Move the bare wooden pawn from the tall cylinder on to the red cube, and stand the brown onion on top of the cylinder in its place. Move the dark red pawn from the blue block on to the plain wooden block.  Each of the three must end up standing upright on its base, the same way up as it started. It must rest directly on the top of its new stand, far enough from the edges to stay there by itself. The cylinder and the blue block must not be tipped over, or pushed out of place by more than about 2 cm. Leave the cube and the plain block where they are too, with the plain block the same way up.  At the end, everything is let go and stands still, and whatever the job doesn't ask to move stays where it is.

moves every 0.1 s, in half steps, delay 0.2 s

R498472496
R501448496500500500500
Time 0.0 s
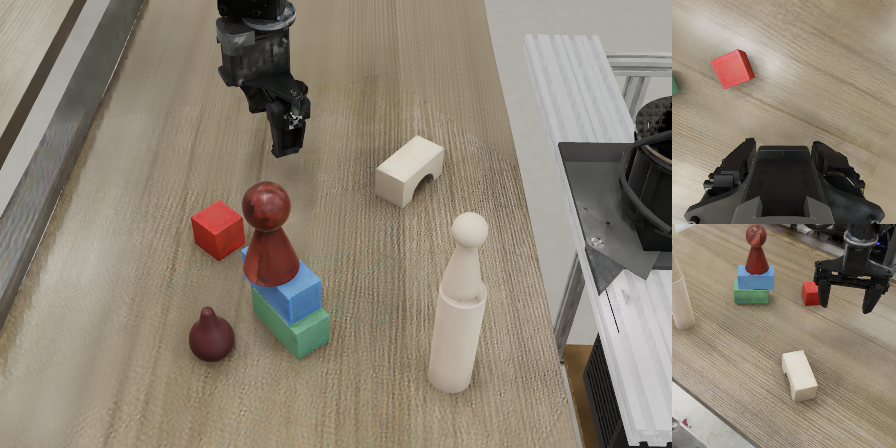C544 R487600384498600501542502409050

R498424474
R499410453
R501422428
R502434416
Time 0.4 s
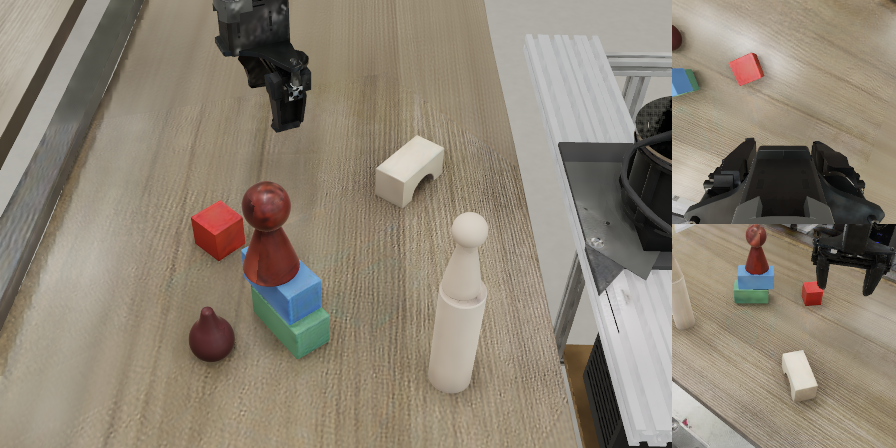C544 R487590381499600500541501409050

R504454417500500500500
R502468426
R502476433
R503486436
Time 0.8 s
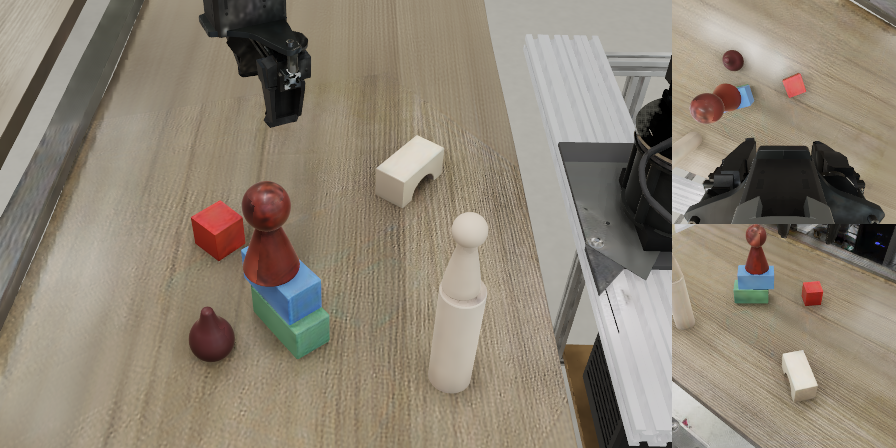C544 R488578364499600500541500409050

R501496442499498497500
R501502452
R501502464
R500506476
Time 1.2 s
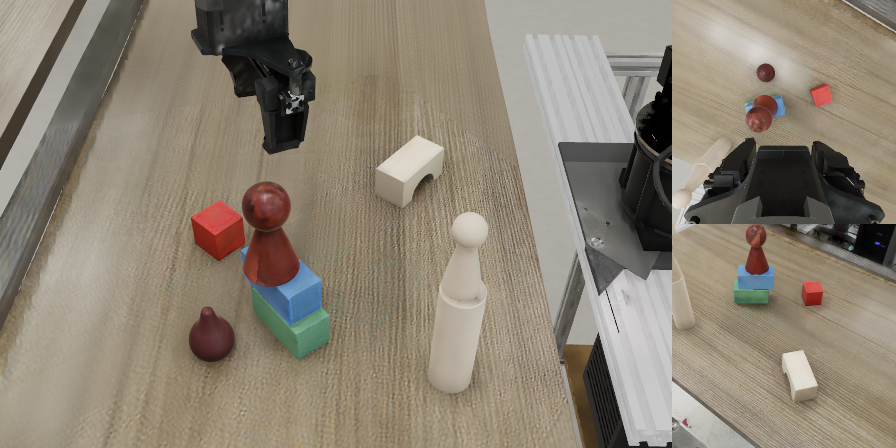C544 R488574352497600499541500409050

R501514484
R501520491
R500520493
R501520496
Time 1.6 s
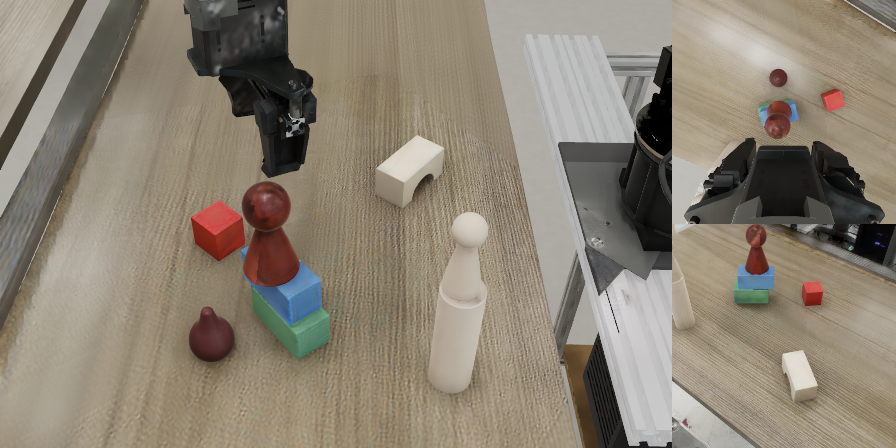C544 R489574347498600499541500409050

R502522494502500497500
R503524495
R502524497
R503518499
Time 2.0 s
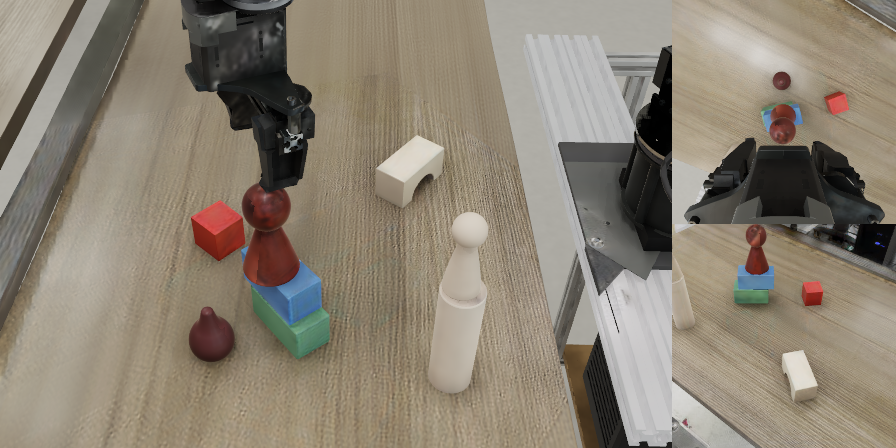C544 R488576345497600498541500409050

R502512501
R502512504
R502510504
R501510503
R503512502
R501508503
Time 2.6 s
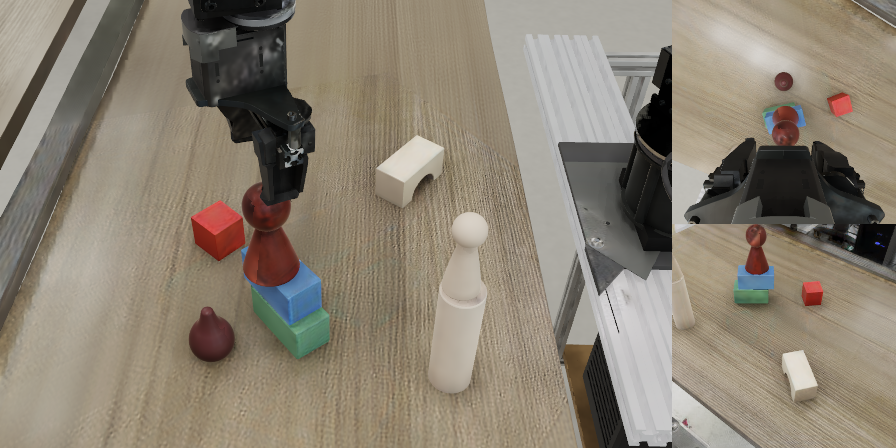C544 R489577344498600499542500409050

hold
hold
hold
R499518502
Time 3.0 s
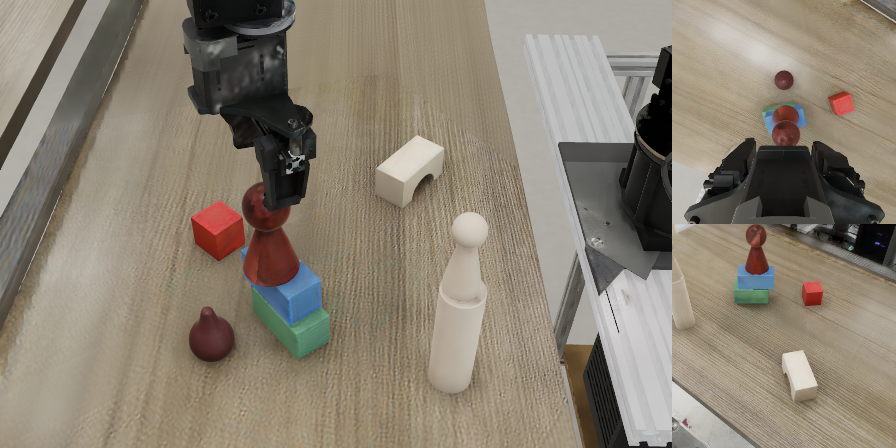C544 R489578344499600499541500409050

R498532503
R498536506
R499528504501502496500
R499522504
R499512504
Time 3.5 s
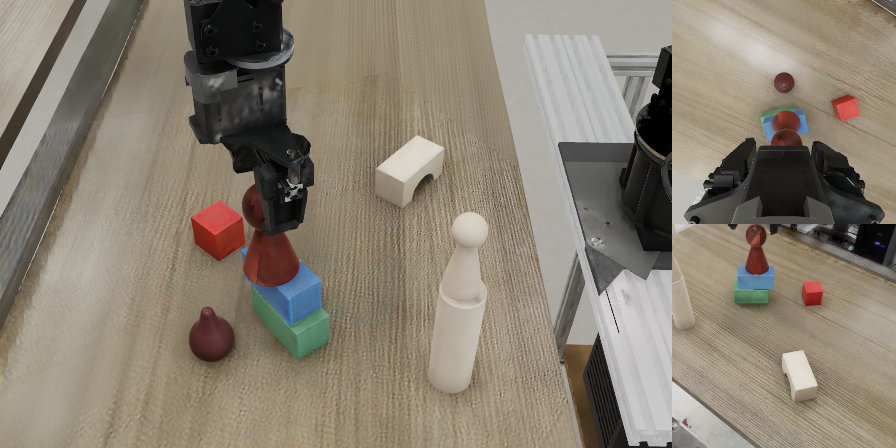C544 R488584344499600499542500409050

R499510504
R499512504
R501514506
R501514506
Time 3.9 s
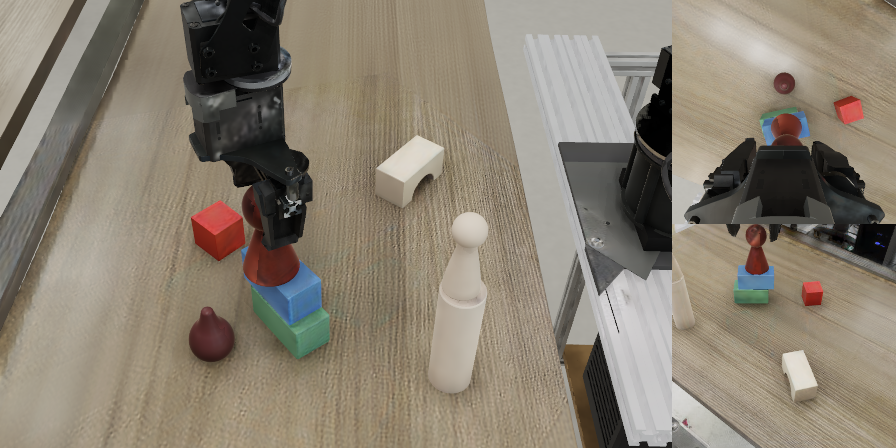C544 R488586344499600499542500409050

R499512504
R499508504
R498504506
R498500506
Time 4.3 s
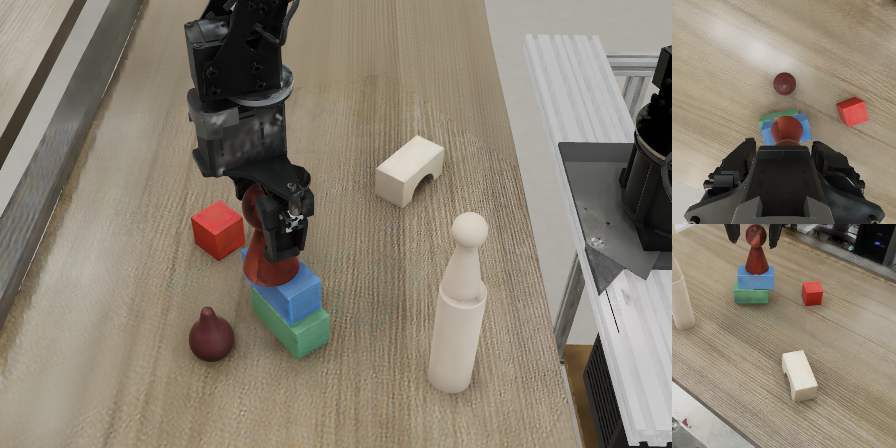C544 R488589344500600499542500409050

R498500506
R498500506
R498500506
hold
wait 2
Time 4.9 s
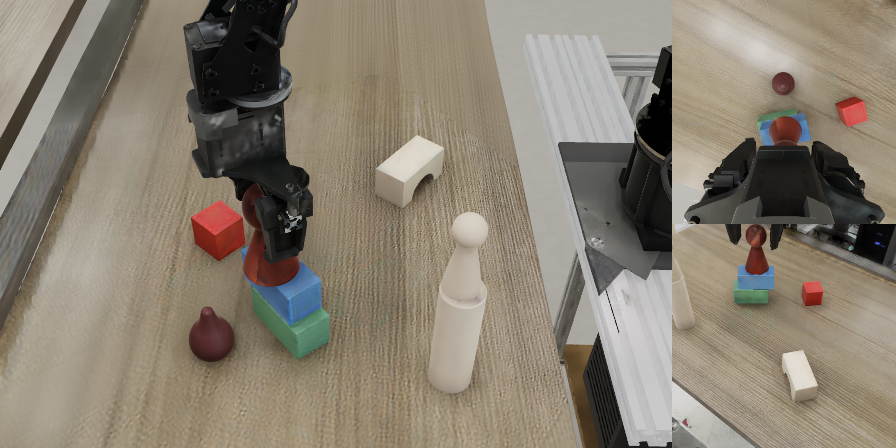C544 R488589344500600500541500409050

hold
R500498500499500502473
R500498500500500500473
R500500500500500500484
R500500500500500500493
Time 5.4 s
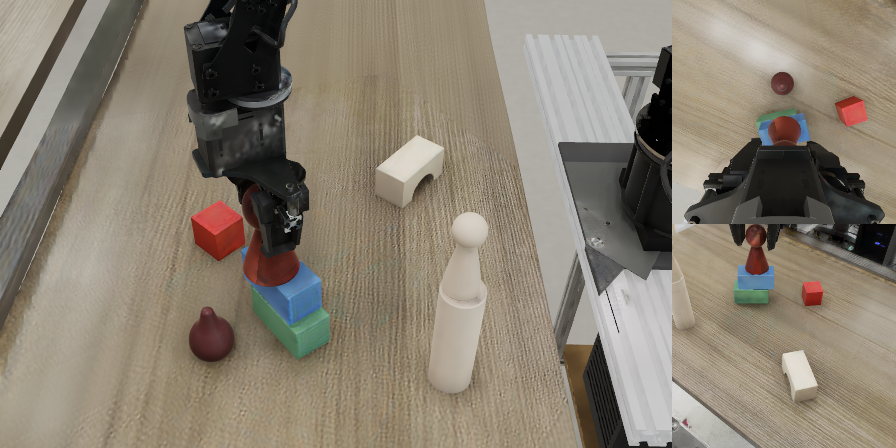C544 R488589345500600500541500409035

R500500500500500500493
R500498500500500500493
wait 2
R499470504499498504490
R502442508498496506490
R518452530
R533472550499498504504
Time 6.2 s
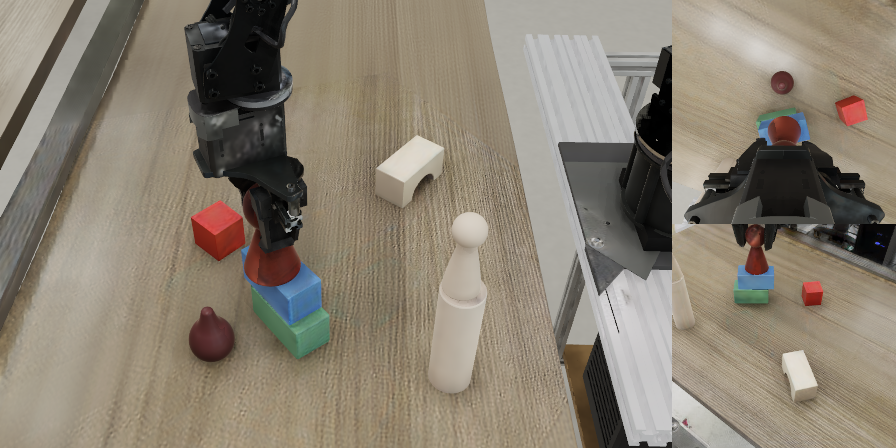C544 R489589345501600500541500409030

R536488554
R537496555502502501490
R539494556
R537492552
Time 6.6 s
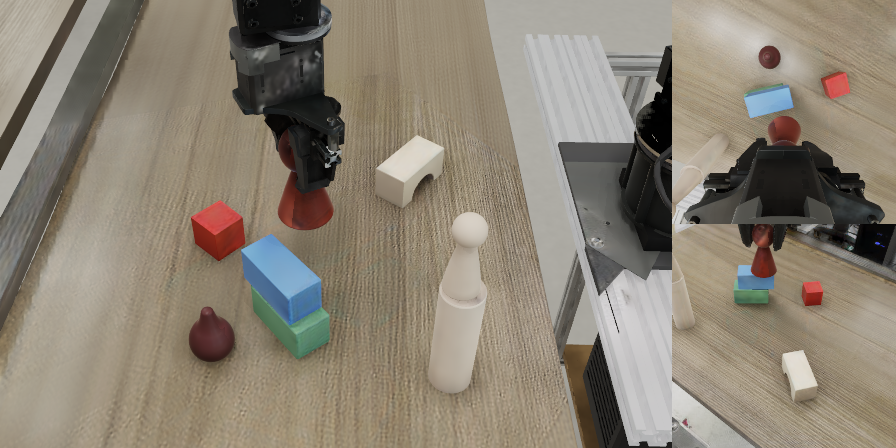C544 R495584354501600500542499409030

R536492554501500503504
R541496557
R537496555501502503490
R537496555
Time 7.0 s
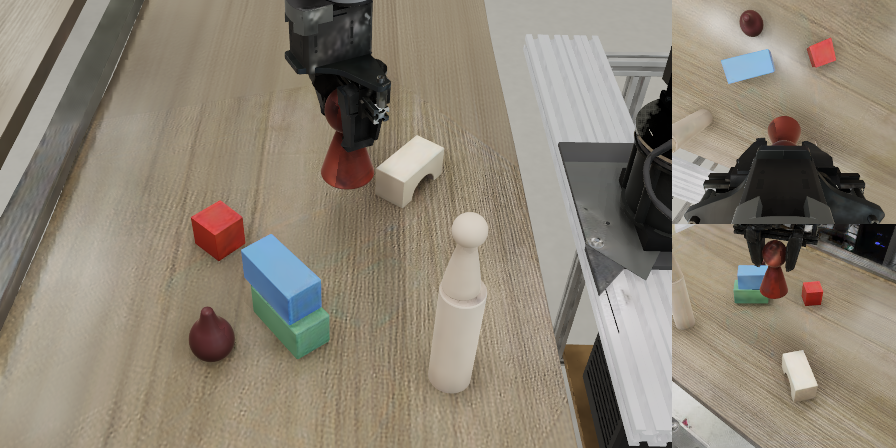C544 R502584364501600499542499409030

R538496558
R536498554501500503504
R530510545
R525522537501502503490
